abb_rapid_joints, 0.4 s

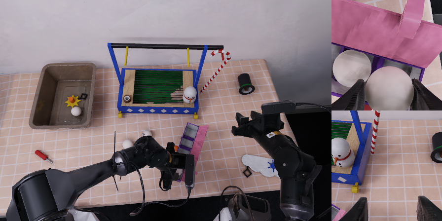R joints -18 44 -42 26 45 -31, 250 -306 263, 77 6 -63, 6 -100 -2, 39. L joints -63 103 -73 -18 48 47, 136 -89 104, -7 -33 -94, -98 18 0, 39. Camera 4 -29 856, 43 -5 -90, -8 -100 2
T_ROB_R: MoveAbsJ [-17.6,44.2,-41.7,25.5,45.0,-31.3], vmax, fine, tool0;
T_ROB_R: g_MoveTo 39.2;
T_ROB_L: MoveAbsJ [-63.1,103.2,-73.0,-17.7,47.5,46.6], vmax, fine, tool0;
T_ROB_L: g_MoveTo 38.8;

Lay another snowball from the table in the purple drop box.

T_ROB_R: g_MoveTo 40.2;
T_ROB_L: MoveAbsJ [-63.2,103.2,-72.2,-17.9,46.8,46.8], vmax, fine, tool0;
T_ROB_L: g_MoveTo 52.1;
